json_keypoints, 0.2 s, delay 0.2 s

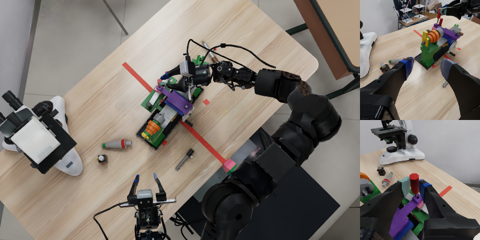R 409 -8 190, 61 77 -18, 78 -62 -2, 14. L 215 238 218, 75 -61 -26, -63 -78 0, 44. Camera 67 239 1402, 17 -16 -97, -69 -72 0
{"right": {"points": [336.0, -100.5, 212.2, 395.9, 2.8, 190.8, 422.7, -18.6, 190.1]}, "left": {"points": [125.0, 310.9, 248.9, 195.4, 213.2, 218.3, 235.5, 263.2, 218.1]}}

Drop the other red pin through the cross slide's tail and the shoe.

{"right": {"points": [339.9, -99.6, 211.9, 405.7, -0.8, 191.7, 421.3, -13.3, 191.2]}, "left": {"points": [125.2, 310.8, 249.0, 195.6, 213.2, 218.5, 235.7, 263.1, 218.4]}}
